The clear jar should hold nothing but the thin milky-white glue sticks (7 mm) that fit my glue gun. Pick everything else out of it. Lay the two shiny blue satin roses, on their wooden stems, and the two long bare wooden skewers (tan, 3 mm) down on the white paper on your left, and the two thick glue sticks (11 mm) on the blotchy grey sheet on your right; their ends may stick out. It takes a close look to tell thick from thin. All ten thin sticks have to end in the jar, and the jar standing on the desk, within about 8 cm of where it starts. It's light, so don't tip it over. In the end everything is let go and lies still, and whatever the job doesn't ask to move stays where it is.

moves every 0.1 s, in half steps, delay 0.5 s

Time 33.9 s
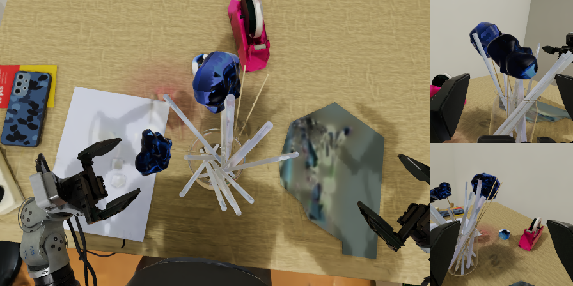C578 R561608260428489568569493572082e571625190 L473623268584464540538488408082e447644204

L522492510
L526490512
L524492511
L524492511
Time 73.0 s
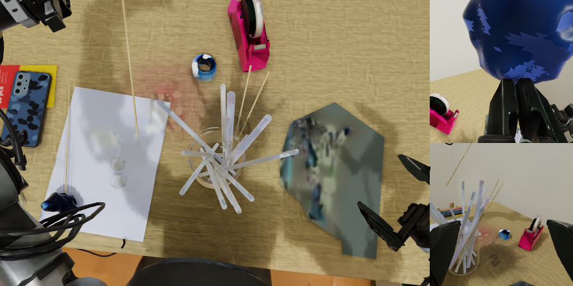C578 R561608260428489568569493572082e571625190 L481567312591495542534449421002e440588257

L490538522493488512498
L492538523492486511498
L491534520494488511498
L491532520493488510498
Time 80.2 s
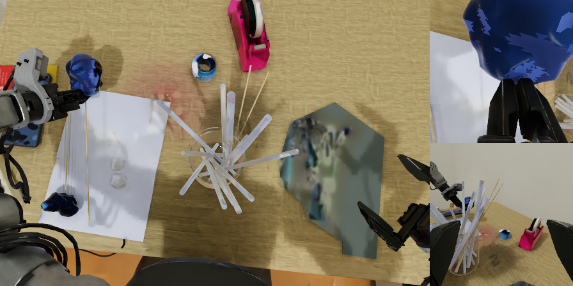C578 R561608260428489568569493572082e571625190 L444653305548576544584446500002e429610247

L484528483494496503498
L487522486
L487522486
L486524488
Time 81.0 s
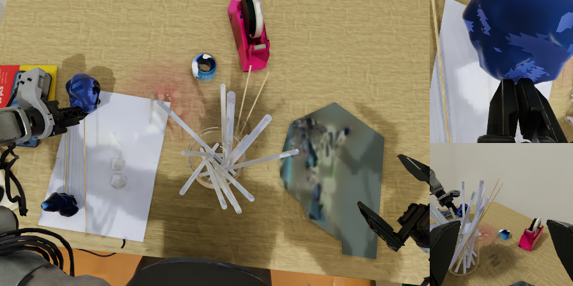C578 R561608260428489568569493572082e571625190 L441661300546579540585448505002e427612244

L486526488494498506498
L484522487494498506498
L485518490497498505498
L485518490497498505498
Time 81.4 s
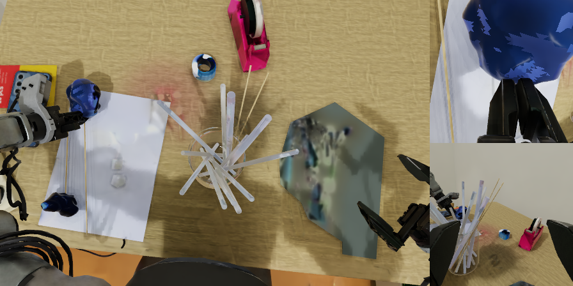C578 R561608260428489568569493572082e571625190 L440664298546579540585448505002e427613243

L487520491497498505498
L490518493
L489520492497498505498
L487520491497498505498
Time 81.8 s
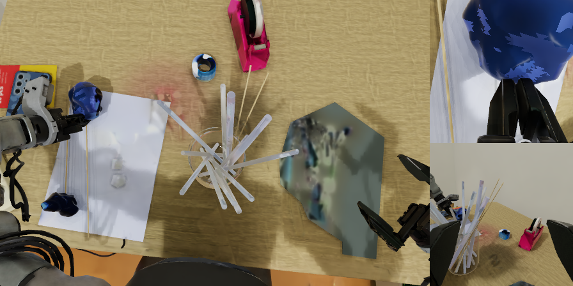C578 R561608260428489568569493572082e571625190 L440667298546580539585448506002e427614243

L487518491497498505498
L487520491497498505498
L487520491497498505498
L489520492496498507498
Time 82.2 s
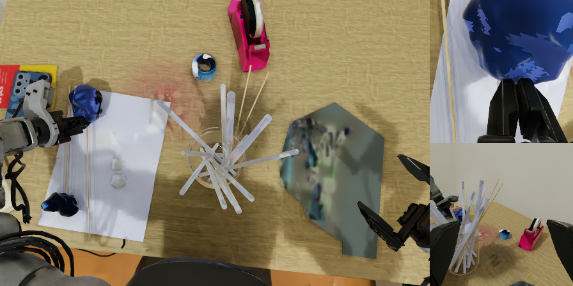C578 R561608260428489568569493572082e571625190 L440668297545580539585448507002e427614243

L487520491494498506498
L485520490494498506498
L485518490495498504515
L485514490497498505515
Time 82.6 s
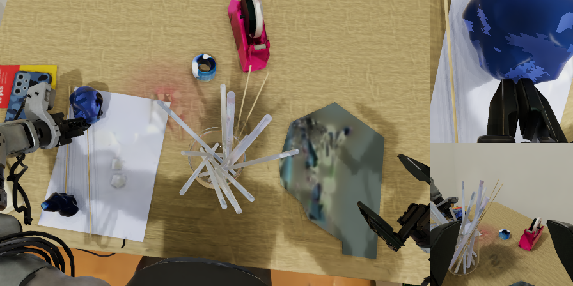C578 R561608260428489568569493572082e571625190 L440670297545580539585448507002e427615242

L487512491497498505512
L488510493497498505500
L488506496
L488506496
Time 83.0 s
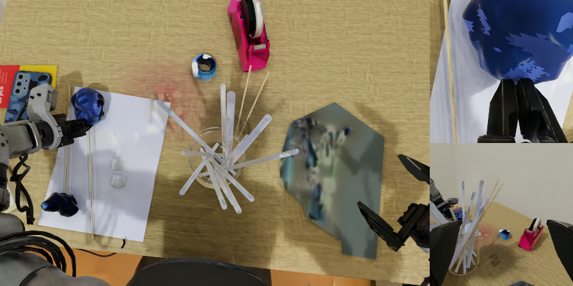C578 R561608260428489568569493572082e571625190 L440672296545580539585448508003e427616242

L493504496
L493504496
L496502498
hold
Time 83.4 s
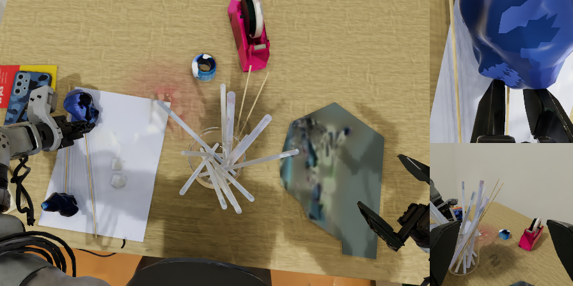C578 R561608260428489568569493572082e571625190 L439673296544581539586449509016e427616242

hold
R493502510496498503487 L497492496
R483502518494496506487 L492484493
R477504526491494509492 L491478491
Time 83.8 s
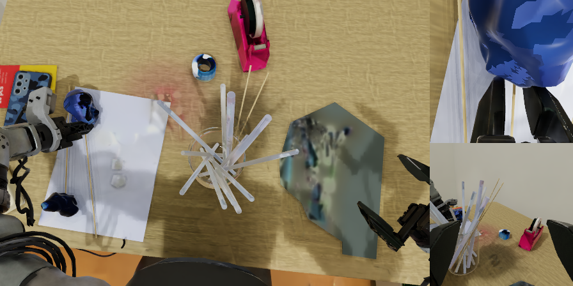C578 R561608260428489568569493572082e571625190 L438673295543582538586451510016e427616242

R474504527491494509500 L498474492
R474504527489492508500 L498474492
R473504524488492509500 L498474492
R478502520489494508500 L499480493
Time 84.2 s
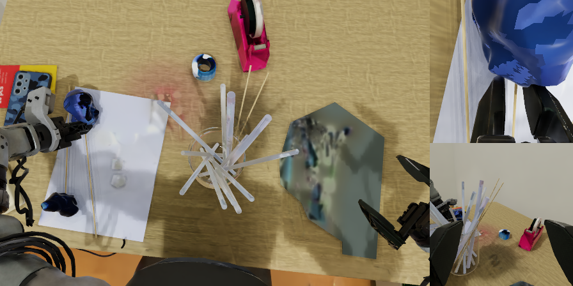C578 R561608261428490568569494572074e571625191 L437673295541583538587452510016e427616242

R479504518491494509485 L511480501501502494500
R479504518492492507485 L521478511502504492500
R478506520491490509491 L525474516505504491500
R482508520491492509500 L523478512504504493500
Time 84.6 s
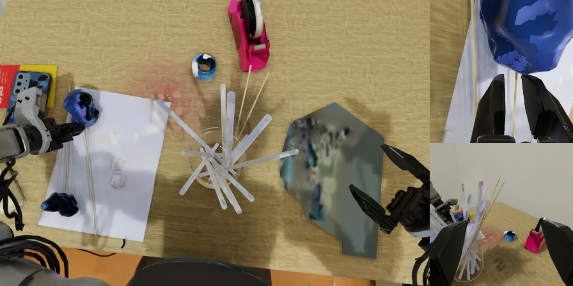C578 R556609266425490566566501575069e572624194 L434669293541583538587452510016e425613240

R482508520490492510500 L524480511504506493500
R482508520488492509500 L527474517505506491500
R483506518489494508500 L525478513505506491500
R483508516491492509485 L523486512504506493512
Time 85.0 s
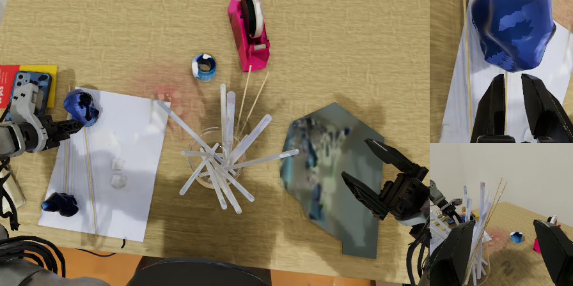C578 R553610269423491563563508577055e573624198 L436664295544581539586450507016e425612240

R483508516491490509485 L525490513508506493512
R483510516490490510491 L527488517511506492507
R481512515490490510500 L528484520515508494500
R479510514490488510500 L532480524515508492500
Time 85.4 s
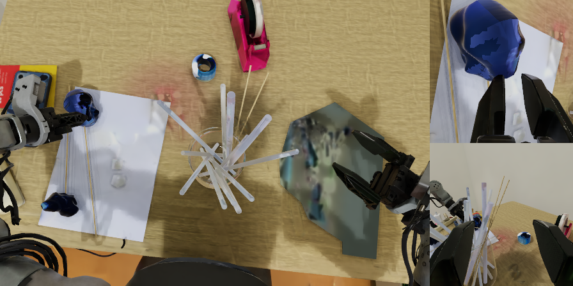C578 R550611272421491561559514579055e574624201 L439661297547579540585447504016e425611241

R482508513491490509500 L530484521514508491500
R479512509490486510486 L528484520516508491509
R475514509491482513486 L527484517520510493509
R472516510490478515492 L530482516524510493506
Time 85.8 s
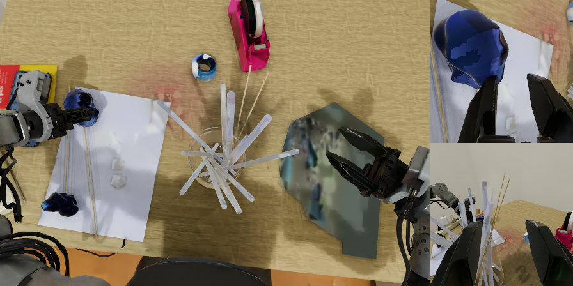C578 R547613275419490557554522581040e574625205 L443659300551575542583445498027e426611242

R475516509490482510500 L528484515522510494500
R474514506492482507500 L526482512522508494508e499518488
R469512503496482507500 L524482511522508494508e498518487
R466510504498480508500 L521482507522508494505
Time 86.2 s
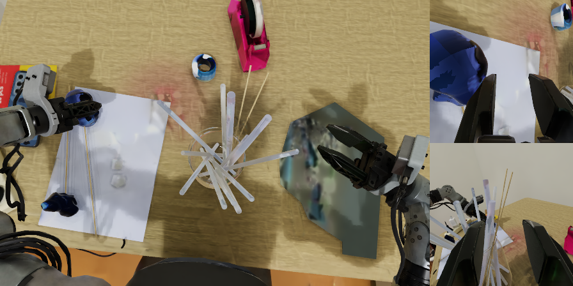C578 R544615277416489553548529583031e574625208 L446657302555570546581442491032e426612242

R463510505499480506500 L519476510524506493500
R470508504500484504500 L517482507519506494500
R480506503499490502500 L522478501527508492508
R490502501 L527472496536512492508
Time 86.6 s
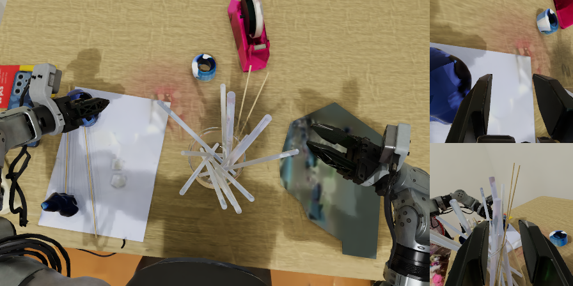C578 R540617278411485544536536586027e573626213 L450656304559563550579442481040e426614241

R495498502 L522474496531510494505
R497496501e507490504 L521464500532508495509
R496496503e508488502 L516464491531508494508
R497494501 L515466485532508495505
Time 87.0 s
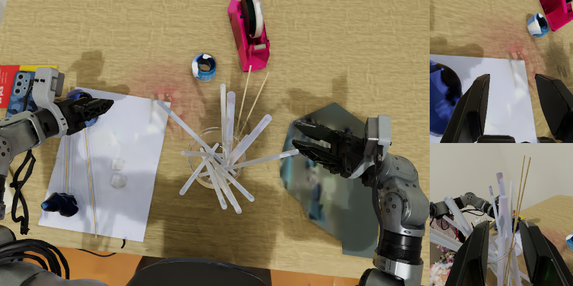C578 R535619279408482535526539589027e571628218 L452654304563555555576443470046e424616237

R497494501 L514458487532508495509
L512458486531508497508
L510458482529508497505
L510458482529508497500
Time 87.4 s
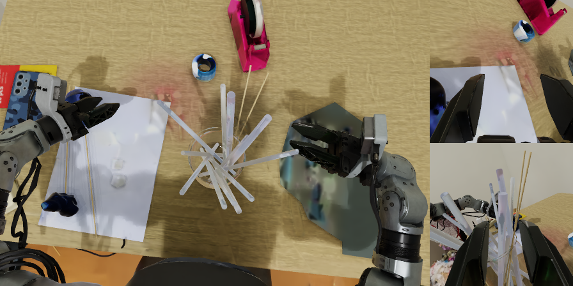C578 R534619279407483534526538589027e572627218 L455652302566546559574446459055e423617233

L507466490520504497500
L506468489519504499508
L504470484517504498508
L503468477519506499505
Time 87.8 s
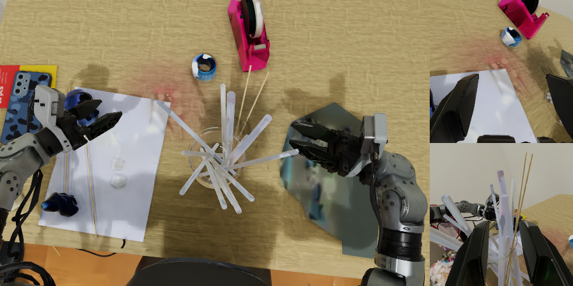C578 R534619279408482534525538589027e572626218 L456648298570535563571451449064e422617227

L504464480522506498500
L504462480522506498500e501510469
L503470486517504498500e503512477
L502474483514504499509
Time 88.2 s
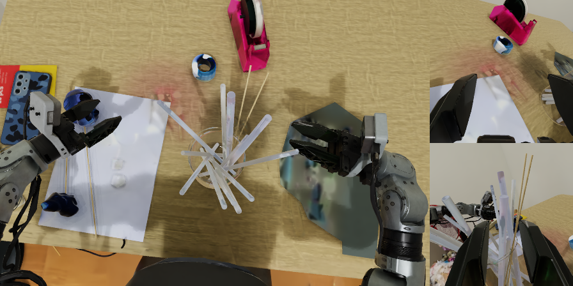C578 R534618279408482534525538589027e572626218 L457644296572528564569457442070e421617223

L502476480513504500509
Re507490499 L500470475516504500505
Re507490499 L502466476518504501500
L502466476518504501500
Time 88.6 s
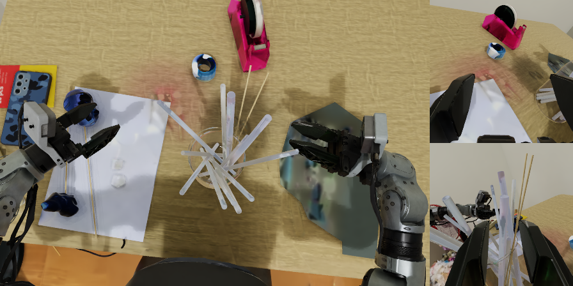C578 R534618279407482533525538589027e572626218 L457640292574521564567463436072e420616218

L502466476519504499500
R504502502 L500468475518504501500
L498470474516504500500
L500470475516504500500
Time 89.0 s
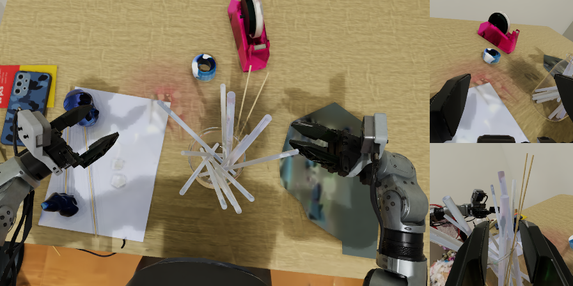C578 R534618279407483533525538589027e573626218 L458636289575517564565468432080e420617214

L500468475516502500500
L498470474515502501500
L499470472515504501500
L499474477513504500500
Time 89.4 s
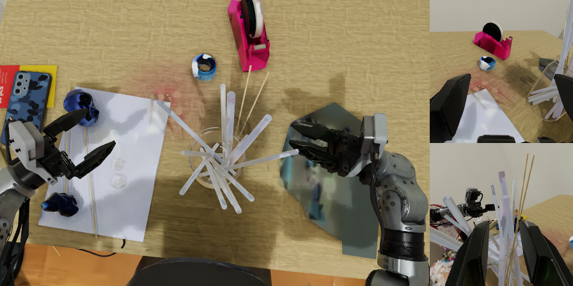C578 R534618279407482533525538589027e573625218 L458631285577511563564474427080e421616210

L500474475513504500500
L498474474512502502500
L497474471512502502500
L499474472513502500500
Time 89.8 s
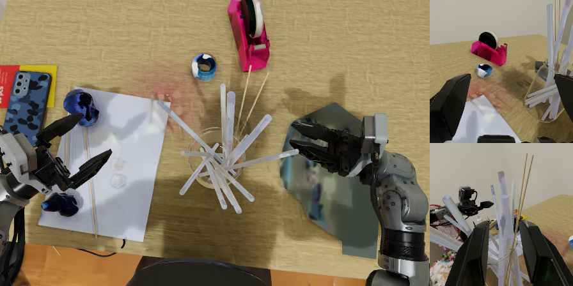C578 R534618279407482533525538589027e573625218 L458627281578506563562481424080e421616206

L499474472513504500500
L499474472513502500500
L498476474511502501500
L498482478509502500500
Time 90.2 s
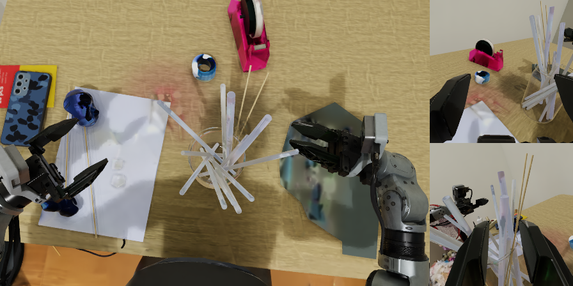C578 R534618279407482533525538589027e573625218 L457622277579501561561487422080e422616202

Re507490499 L499484481506502501500
Re507490499 L497484480506500501500
L497484480506500501500
L499484481507500499500
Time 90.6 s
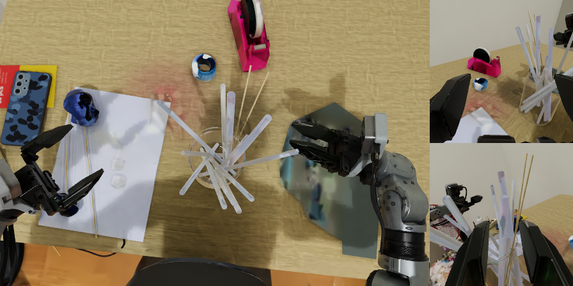C578 R534618279407482533525538589027e573625218 L457618273580497560559494420080e424616198

L498486483507502499500
L498488483
L497490485503500499500
L498490487504500497500
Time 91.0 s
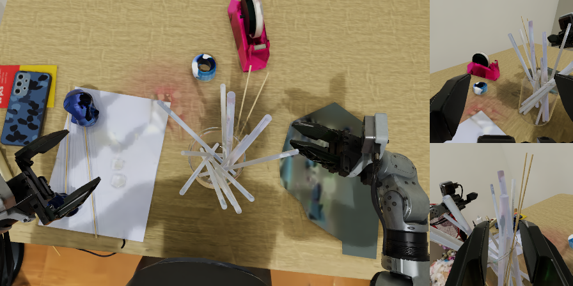C578 R534618279407483533525538589027e574624218 L457615270581495558558498419080e424615196

L498488487
L498490487504500497500
L498490487
L497490489
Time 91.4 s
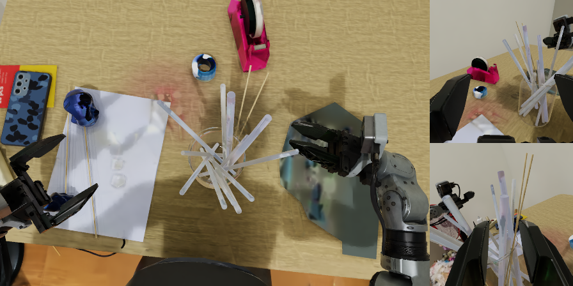C578 R534618279407482533525538589027e574624218 L457613267582493557557502418080e425615194

L497492489501498498500
L497492489504500497500e508506489
L497492489
L497492489
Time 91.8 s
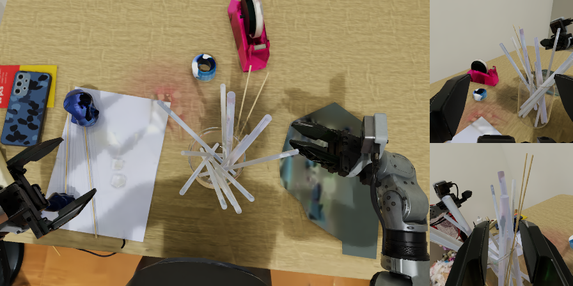C578 R534618279407482533525538589027e574624218 L457611266582492556556505418080e426615193

L498496487500500500500
L498494487
L498494492
L498496495
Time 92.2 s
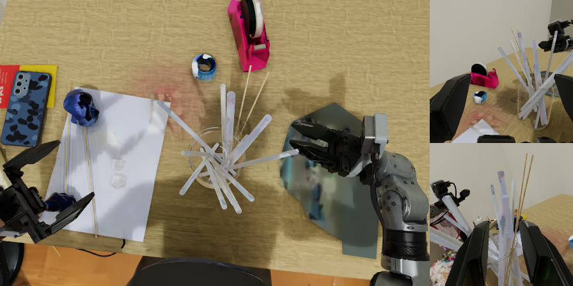C578 R534618279407482533525538589027e574624218 L457610265583490555556507418080e427615192

L497498496
L497500496
L497500496
L497500496
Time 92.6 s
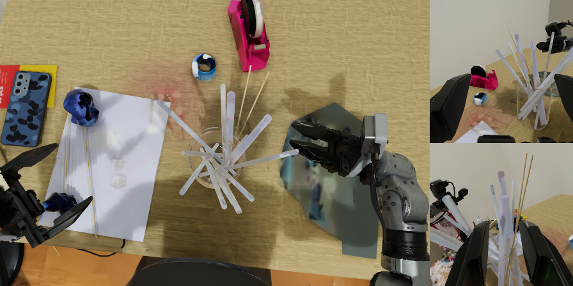C578 R534618279407482533525538589027e574624218 L457609263583490555556508417080e427616191

hold
hold
hold
hold
hold
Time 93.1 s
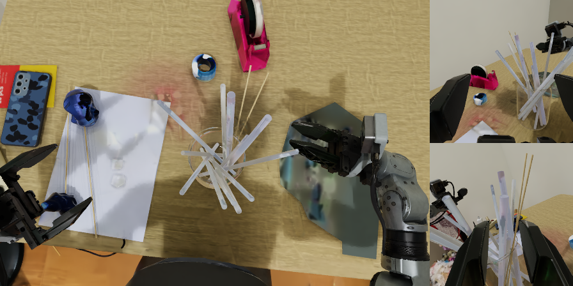C578 R534618279407482533525538589027e574624218 L457608263583489555556508417080e427615191

R486500504
R475500509
R463500510498498499500
R461502509
R459500508
R459498508
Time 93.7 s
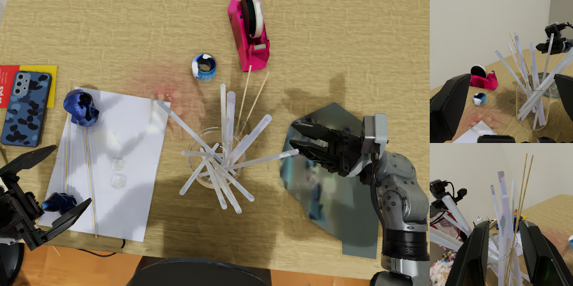C578 R534618279408482534525538589027e574624218 L457608263583489555556507417080e427615191

R459496508
R459496508
R468498505
R476500503
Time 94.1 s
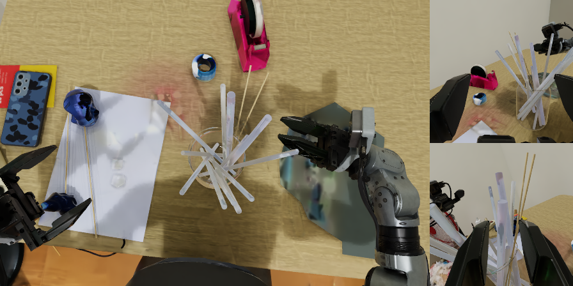C578 R529618281408482534525538589027e573625220 L457608263583489555556507417080e427615191

R486502501498498499474
R491502500498498499474
R494502499499498497486
R495502497500498500490
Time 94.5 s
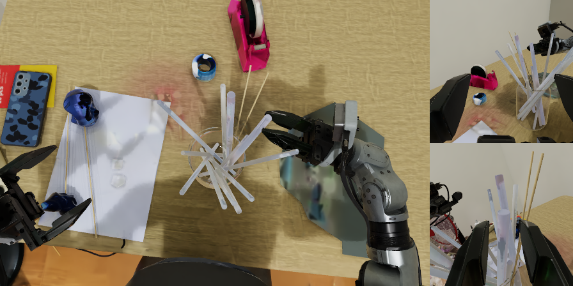C578 R522617283408483534525538589027e571626222 L457608263583489555556507417080e427615191

R495502497500498500490
R496502498500498500490
R496502498
hold
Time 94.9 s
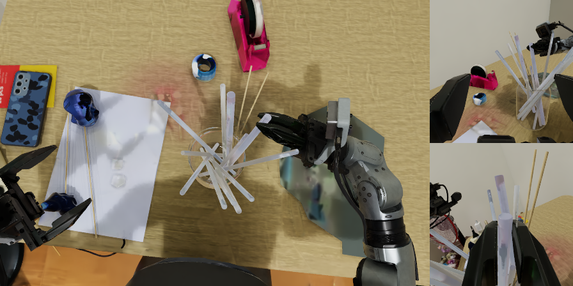C578 R521617284407483534525539589011e571626223 L457608263583489555556507417080e427615191

R506484506
R514466512499498502490
R521440525497500501490
R523420533
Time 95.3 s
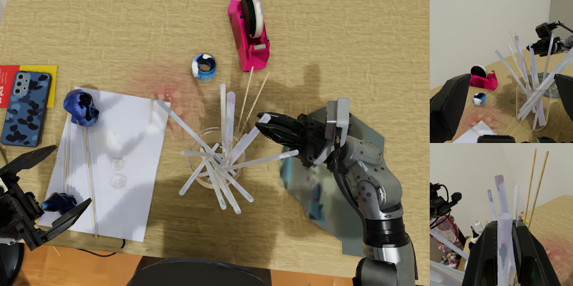C578 R521617284407483533525539589011e571626223 L457608263583489555556507417080e427615191

R521404541495504497490
R517398548492506493490
R513394552492510489490
R507398554491512486490
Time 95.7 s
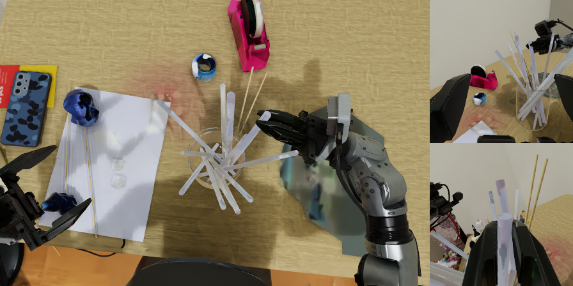C578 R521614285406484532524539589011e571624226 L457608263583489555556507417080e427615191

R508442536490510493490
R509482521490508497490
R510506507493504501490
R505498503
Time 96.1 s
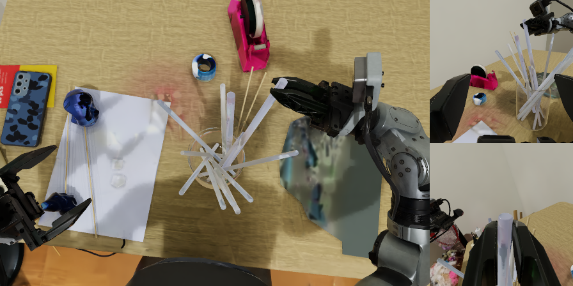C578 R523597292406489533526537589011e572614234 L457608263583489555556507417080e427615191

R505496503
R504494502
R502494501
R500494500
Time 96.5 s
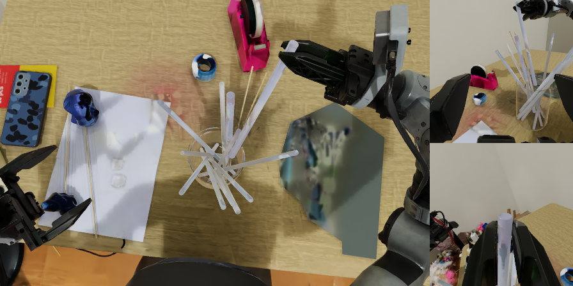C578 R523587297407495537532539586011e571604240 L457608263583489555556507417080e427615191

R500494500
hold
hold
hold
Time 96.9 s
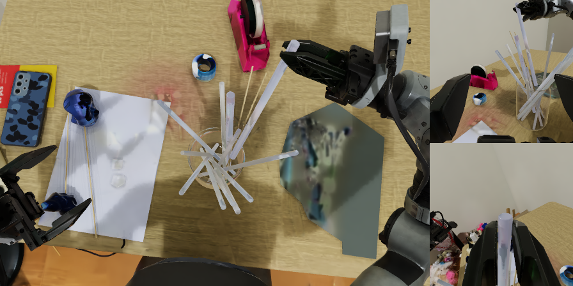C578 R524588297407495537533540586011e571604240 L457608263583489555556507417080e427615191

hold
R504454509502496501490
R507408520504492502490
R529406509512502495490
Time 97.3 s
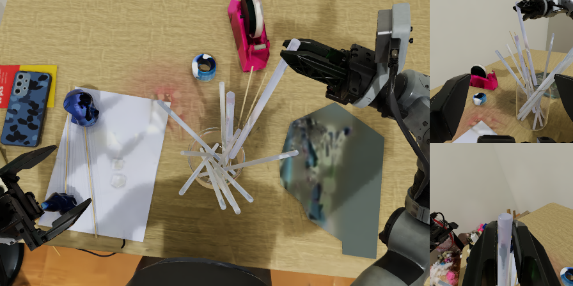C578 R524587297407495537532540586011e571602241 L457608263583489555556507417080e427615191

R555440495516514488490
R560488473525522484490
R549510460533522481490
R535530448538518480490
R523528440543514480490
R516532441543512475490
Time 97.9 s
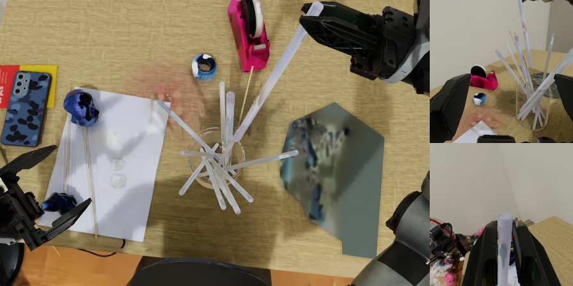C578 R526571298407491535531533589011e569593243 L457608263583489555556507417080e427615191

R513530441545512472490
R513526450542508468490
R516530458541508463490e507534449
R519532469536506458490e501528464
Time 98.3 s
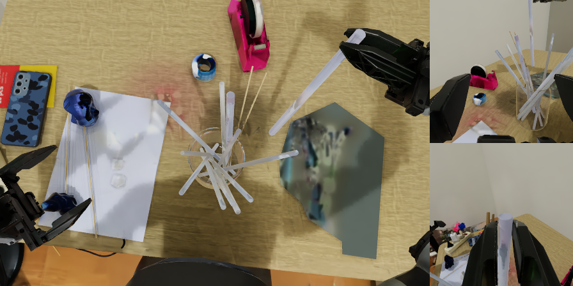C578 R537576293412496548547516587011e576597232 L457608263583489555556507417080e427615191

R521540477533504456490
R523548487529502454490
R523556492525500454490
R522564494523496453490
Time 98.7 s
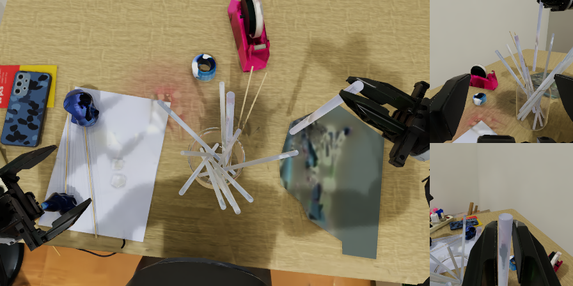C578 R540584284415500553553491585011e581604219 L457608263583489555556507417080e427615191

R519568494520494454490
R519574494519494456490
R517584493516494454490
R513586489516490454490
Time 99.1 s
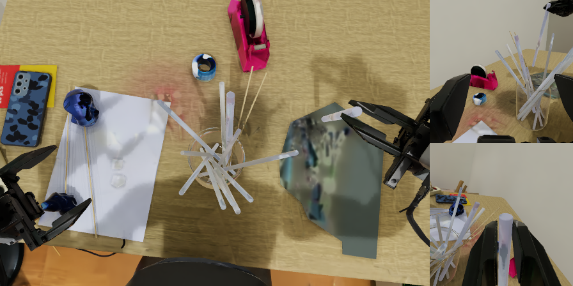C578 R543591280416510554548464580011e581609214 L457608263583489555556507417080e427615191

R509586484514488453490
R507590479511486454490e498508478
R507590474511486454490e500502475
R505590469510482456490
